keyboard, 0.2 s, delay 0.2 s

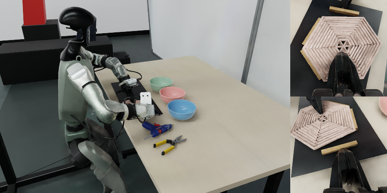R -5 615 984, -7 57 82, 100 1 8, 0. L -67 604 1085, 40 74 -53, -81 2 -59, 0. Camera 628, 0 47 88, 100 1 0

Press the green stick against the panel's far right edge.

R> a5 f1 w6 L> r2 s1
